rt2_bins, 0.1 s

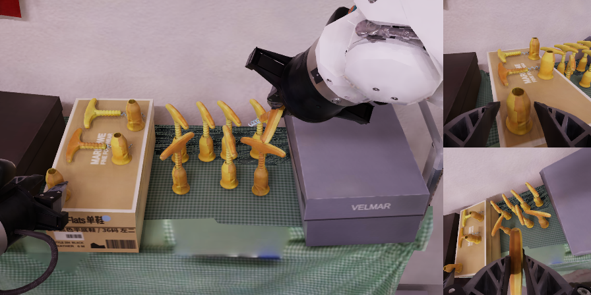R 516 -40 302, 55 32 -77, -11 -89 -45, 13. L 527 279 146, 88 -23 -42, -26 -97 -1, 45. Camera 14 5 728, 71 3 -70, 3 -100 -2

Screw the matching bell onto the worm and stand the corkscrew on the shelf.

0 128 128 128 128 128 128 255 129 128 128 128 128 128 123
